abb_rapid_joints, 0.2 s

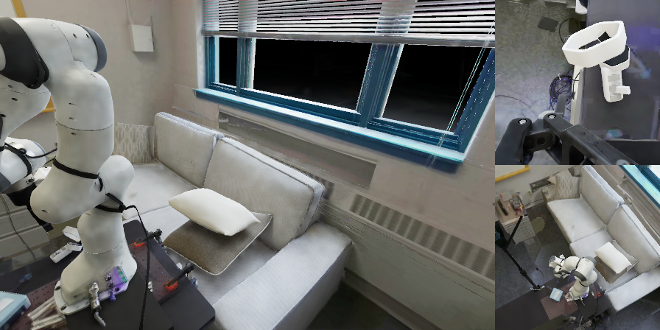R joints 114 -14 2 -166 -12 142 -58, -112 281 460, 19 -5 -98, 5 -100 6, 86. Camera -98 -675 1058, 65 62 -44, 71 -70 5
MoveAbsJ [113.9,-14.4,1.9,-166.2,-12.5,142.1,-57.8], vmax, fine, tool0;
g_MoveTo 86.5;

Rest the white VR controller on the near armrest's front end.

MoveAbsJ [118.8,-18.9,3.1,-169.4,-16.6,143.5,-56.9], vmax, fine, tool0;
g_MoveTo 87.2;
